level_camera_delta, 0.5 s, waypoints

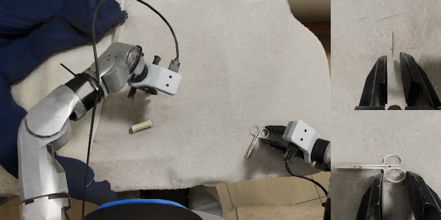R 239 656 113, -70 59 40, 46 -5 88, 24. L -25 668 230, 32 94 -4, -34 7 -94, 12. Camera 710, 0 97 25, 100 0 0

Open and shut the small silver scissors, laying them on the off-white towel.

R498499501500500501495 L500500500500500500499
